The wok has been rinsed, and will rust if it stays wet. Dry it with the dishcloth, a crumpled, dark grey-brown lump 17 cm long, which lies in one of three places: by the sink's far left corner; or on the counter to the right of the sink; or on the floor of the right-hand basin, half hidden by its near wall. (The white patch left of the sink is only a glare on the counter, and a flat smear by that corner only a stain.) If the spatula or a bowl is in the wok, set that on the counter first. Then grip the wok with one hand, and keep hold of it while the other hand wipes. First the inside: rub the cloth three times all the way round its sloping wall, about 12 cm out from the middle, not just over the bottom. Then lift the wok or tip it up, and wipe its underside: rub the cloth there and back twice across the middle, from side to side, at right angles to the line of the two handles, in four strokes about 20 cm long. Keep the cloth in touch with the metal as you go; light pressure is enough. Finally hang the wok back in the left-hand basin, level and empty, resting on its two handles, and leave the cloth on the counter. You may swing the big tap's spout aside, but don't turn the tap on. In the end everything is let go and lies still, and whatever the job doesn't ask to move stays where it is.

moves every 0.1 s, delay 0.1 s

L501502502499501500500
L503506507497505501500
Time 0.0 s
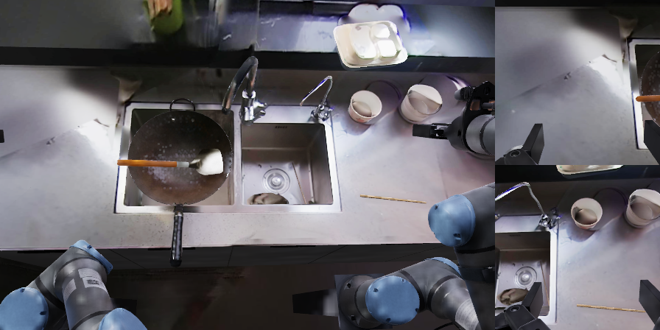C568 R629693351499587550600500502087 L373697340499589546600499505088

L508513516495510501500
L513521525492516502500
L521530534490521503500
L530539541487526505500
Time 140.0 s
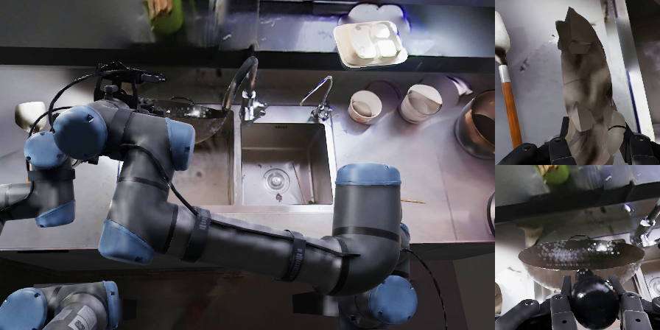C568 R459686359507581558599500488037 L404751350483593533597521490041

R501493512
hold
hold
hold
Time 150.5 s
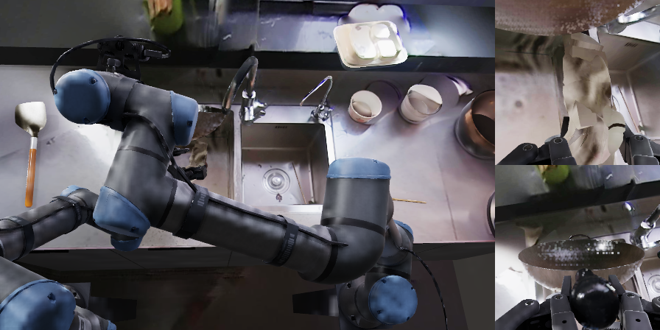C568 R460684362507583556599500488037 L486769349543575551589456489041

L485503496500501508490
L484502497500500508490
L483502497500500509490
L483502497500500509490
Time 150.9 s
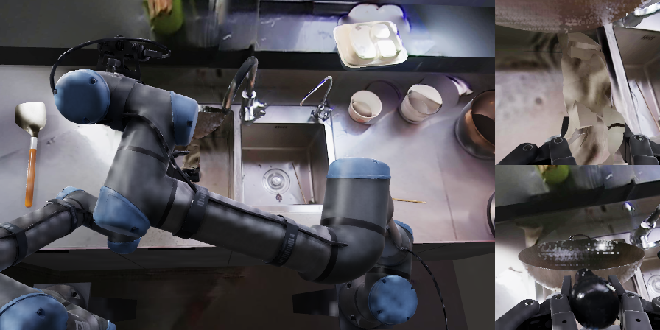C568 R460684362507583556599500488037 L481770348535579551593466489040

L483502497500501509490
L489501498500501506490
L488501498500501506490
L486502500501500507490
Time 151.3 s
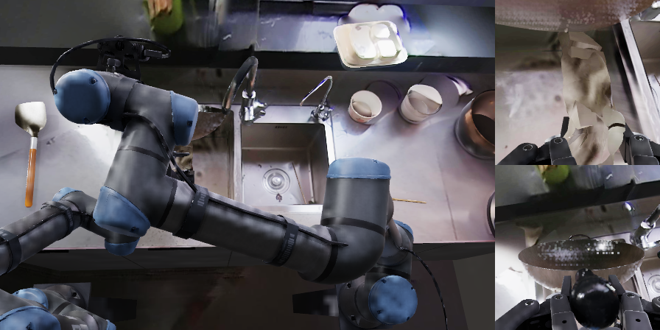C568 R460684362507583556599500488037 L476771348528582550596474488040

L483501500501500509490
L483502500501500509490
L484501499501500509490
L489500499501500506490
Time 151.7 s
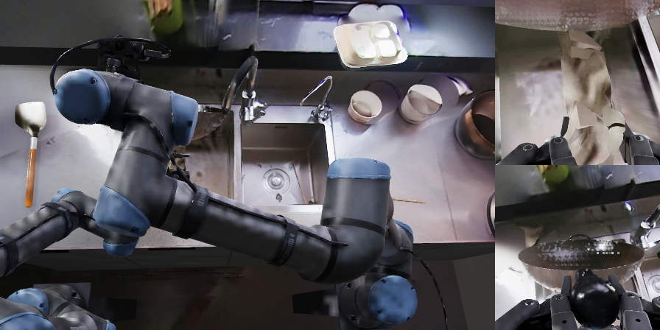C568 R460684362507583556599500488037 L470771348519583552598485488040

L489501499501500507490
L488501500501501507490
L484502500501501510490
L483501501501500509490
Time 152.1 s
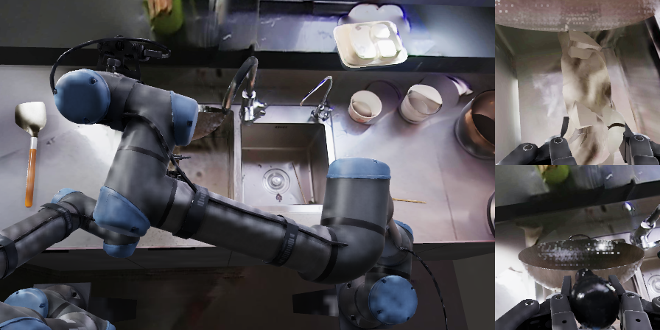C568 R460684362507583556599500488037 L465772348512584553599494487040

L483501501501500509490
L484500502502500509490
L484501501502501509490
L484501501502500509490
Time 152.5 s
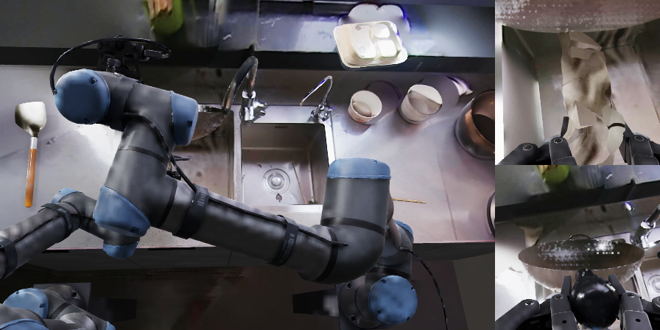C568 R460684362507583556599500488037 L459772349501584555599506488040

L484502501502501509490
L483502502502500509490
L484502502502501509490
L484502503502500509490
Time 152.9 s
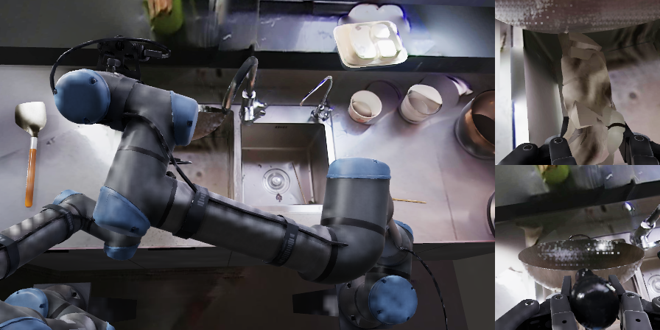C568 R460684362507583556599500488037 L453772350493582557598517488040

L484501503502501509490
L483501503502501509490
L483501503503501509490
L489501503502500506490
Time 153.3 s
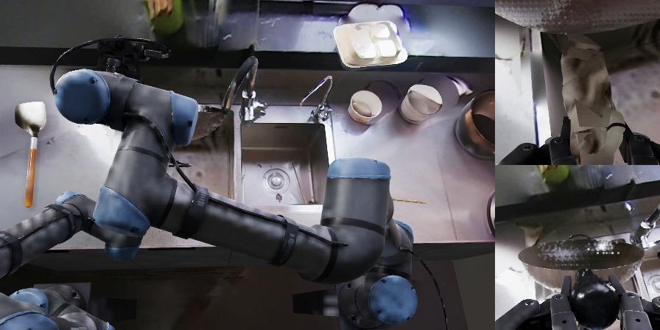C568 R460684362507583556599500488037 L447772352484579559595529488040

L489501503502500506490
L489500504502501506490
L485500506503501508490
L484500506503501508490
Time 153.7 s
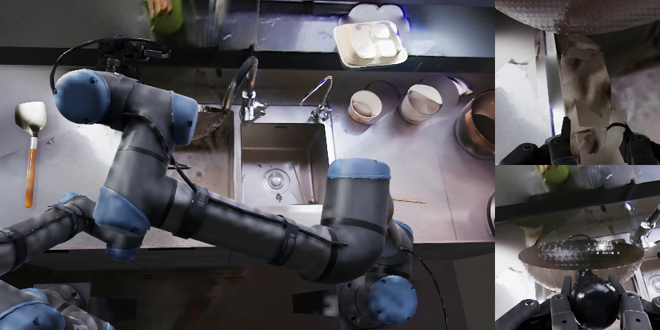C568 R460684362507583556599500488037 L442772353478575562592536488040

L484500506502501508490
L486500504502501507490
L487500505502501506490
L487499506503501506490
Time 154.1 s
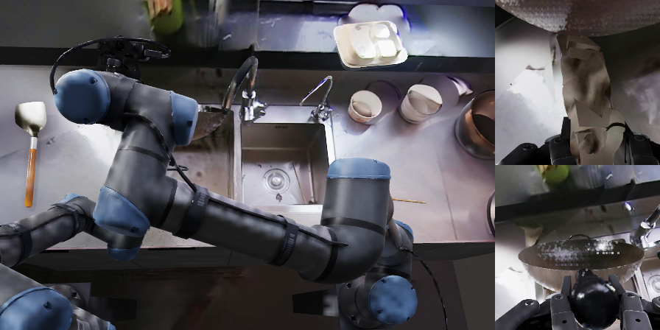C568 R460684362507583556599500488037 L437772355472571565589545489040

L485499508503501507490
L485499508503501507490
L488500506502500506490
L499501500500500501490
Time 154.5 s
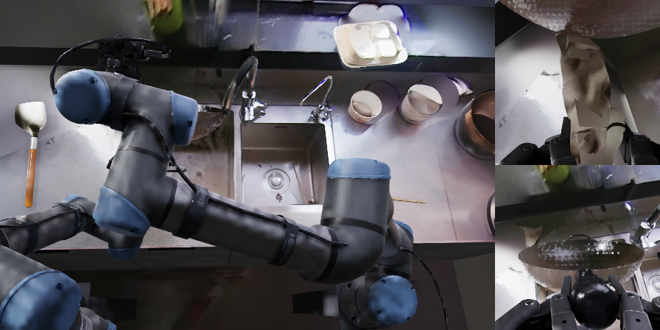C568 R460684362507583556599500488037 L432771359467566567585552490040

L509502494498500496490
L516502491497500492490
L516501491498500492490
L516501491498500492490
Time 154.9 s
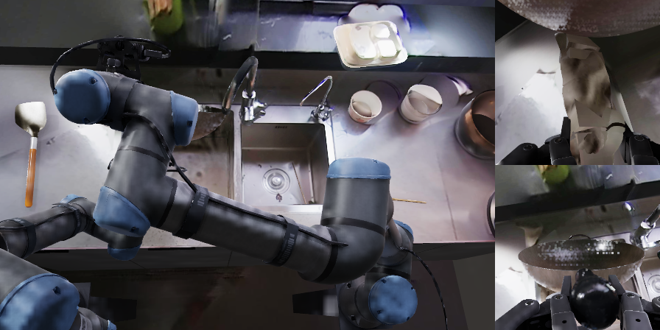C568 R460684362507583556599500488037 L436772356471570565588546489040

L516501491498500493490
L517501491498500492490
L517501492498500492490
L517500494498500491490
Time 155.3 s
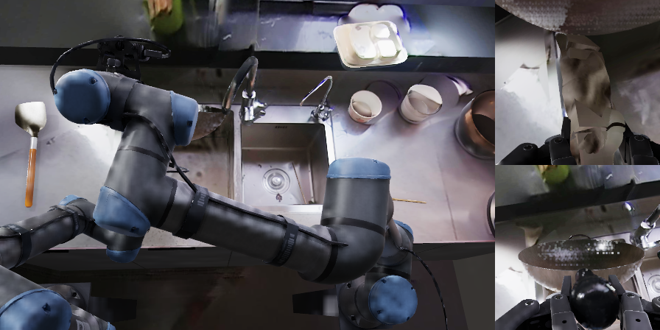C568 R460684362507583556599500488037 L441773354478574564592537488040

L517500494498500492490
L518499494498500492490
L514499495498500494490
L514499495498500493490
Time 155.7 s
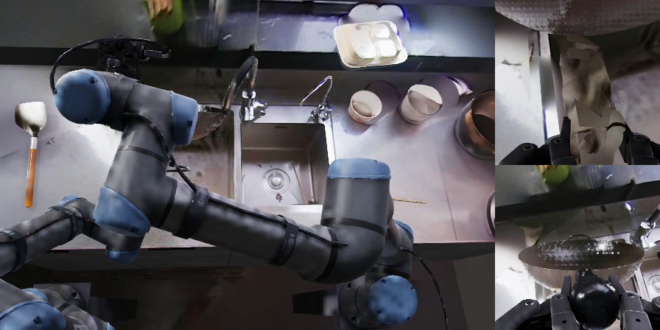C568 R460684362507583556599500488037 L447773352485577562595528488040

L515499496499500492490
L518499496499500491490
L518499495499500491490
L518499495499500491490
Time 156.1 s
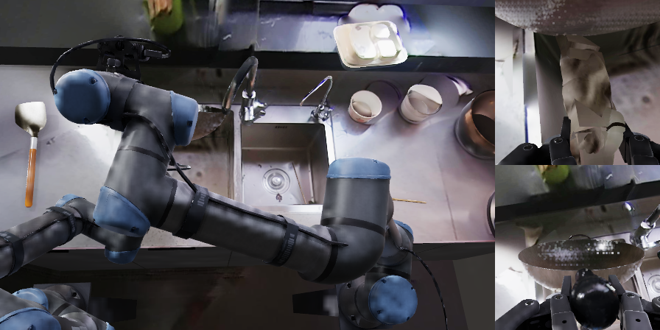C568 R460684362507583556599500488037 L452773351493579561598518488040

L513499496499500493490
L513499497499500493490
L514498497499500493490
L517498497499500491490
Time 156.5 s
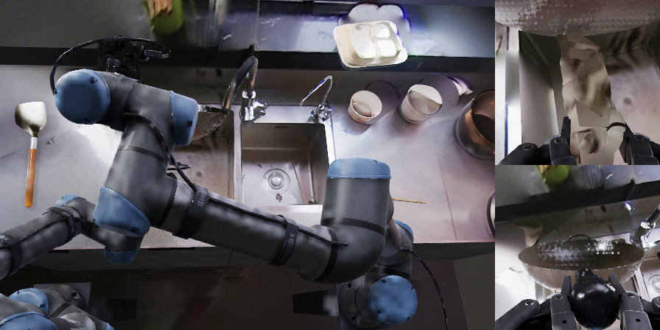C568 R460684362507583556599500488037 L457773349500580559599509488040

L517497497500500490490
L517498497500500490490
L517498497499500491490
L517499498499500491490
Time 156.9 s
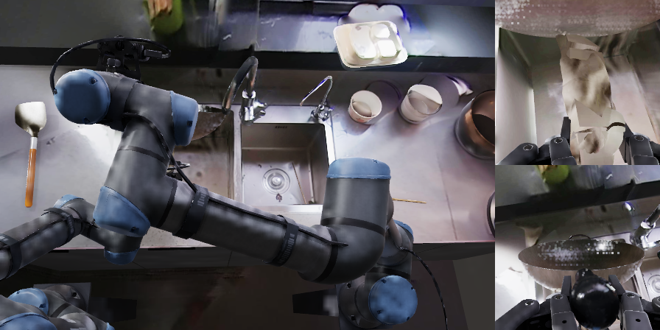C568 R460684362507583556599500488037 L463772348509580559599497488040

L518499498499500490490
L518499498500500490490
L517499498500500491490
L516499499500500491490
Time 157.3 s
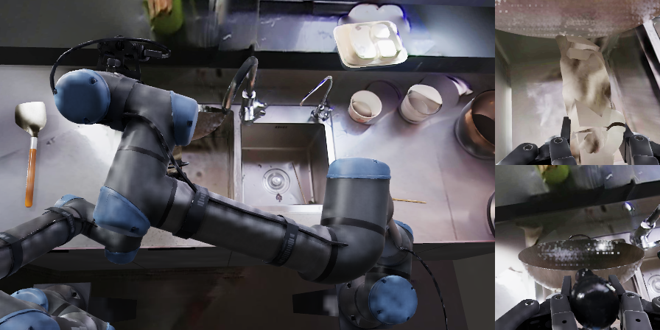C568 R460684362507583556599500488037 L470771348519579559598486488040

L517499498500500491490
L517499499500500491490
L518499499500500491490
L518499499500500491490
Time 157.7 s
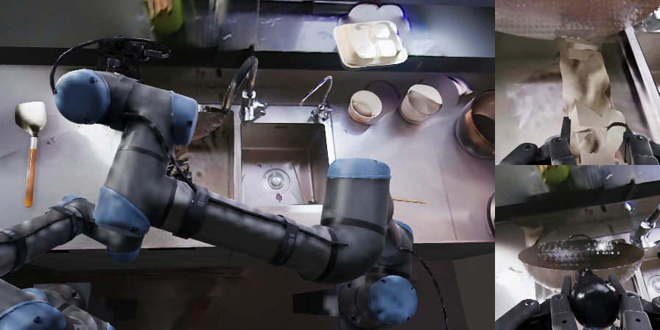C568 R460684362507583556599500488037 L475770348527576559596475488040

L518498500501500491490
L517498501501499491490
L517497502501499491490
L518497501501499491490
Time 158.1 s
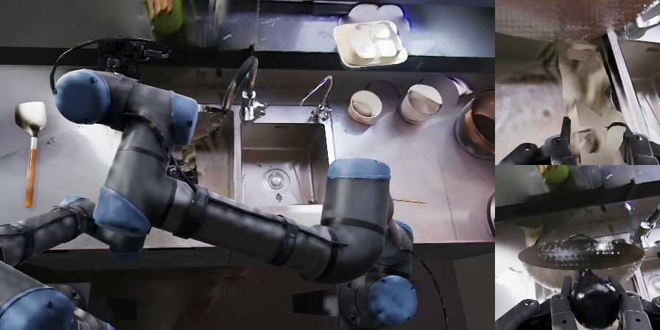C568 R460684362507583556599500488037 L481770349535572560593464489040

L518497502501500491490
L514498501501500493490
L513497503500500494490
L513496504501499493490
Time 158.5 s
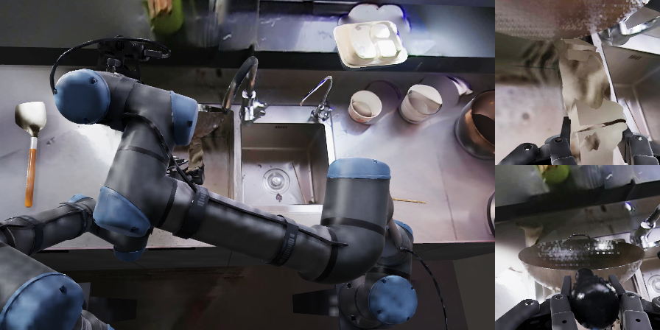C568 R460684362507583556599500488037 L486769350541567561589456489040

L517496504501499492490
L517496504502499492490
L513497503501500494490
L501500500500500500490
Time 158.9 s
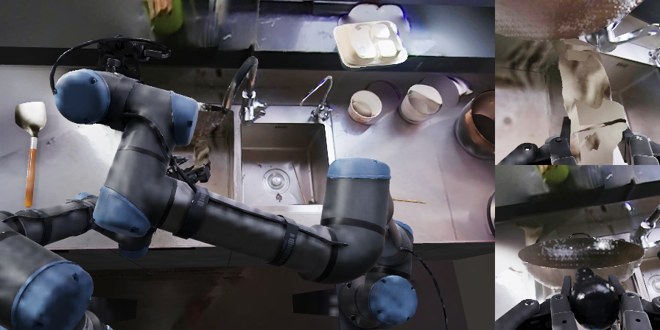C568 R460684362507583556599500488037 L492767351546562563585448489040

L490502496499501505490
L483503495500501508490
L483503495500501508490
L484504495500500508490
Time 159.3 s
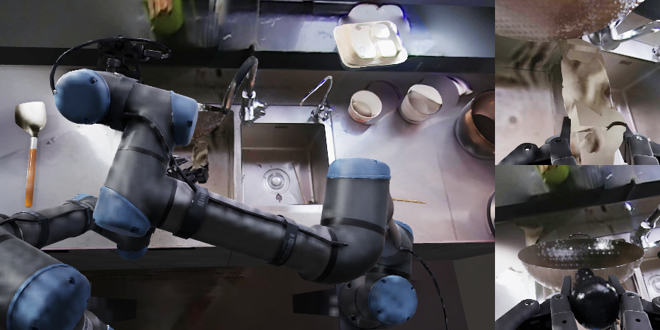C568 R460684362507583556599500488037 L488769350543566562588454489040

L485503495499500508490
L485503496500500508490
L484502497500501508490
L483502498501500509490
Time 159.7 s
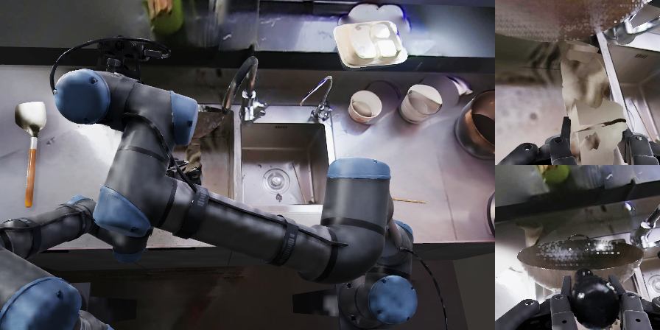C568 R460684362507583556599500488037 L482770349536570562592463489040

L483502498500501509490
L483502497500500509490
L488502497500501506490
L487501499501500506490
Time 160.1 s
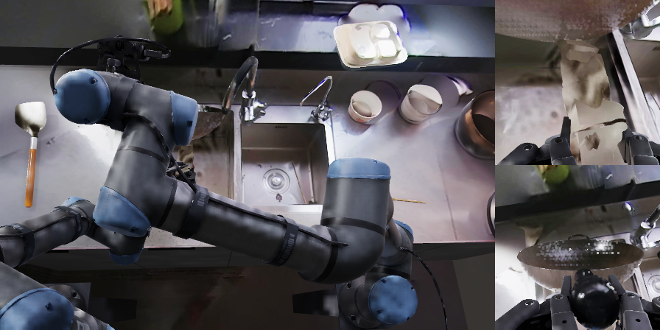C568 R460684362507583556599500488037 L476770348528573562596473488040

L487501500501500507490
L482502500501500509490
L483502499500500510490
L483502499500501510490
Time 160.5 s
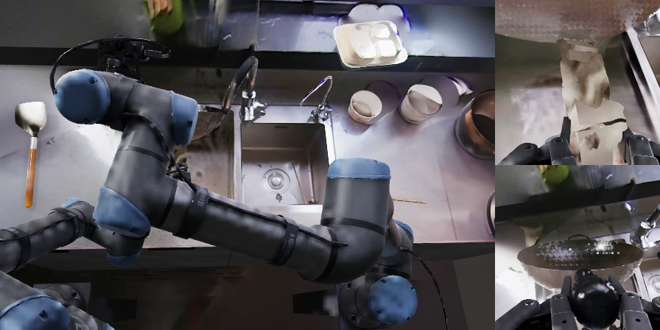C568 R460684362507583556599500488037 L471771348521575563598482488040

L489500499500500506490
L489500500501500506490
L487501500501500507490
L483501501502500510490
